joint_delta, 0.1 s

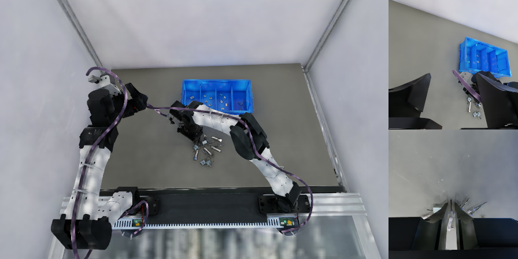R joints 50 138 115 -61 2 -2, 293 48 15, 7 9 -99, 79 -61 0, 11. L joints -2 56 59 -25 7 -23, 332 267 300, 92 -14 -37, 2 -92 39, 84. Camera -149 21 952, 47 3 -88, -1 -100 -4

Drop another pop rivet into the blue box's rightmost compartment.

R499499493509498494499
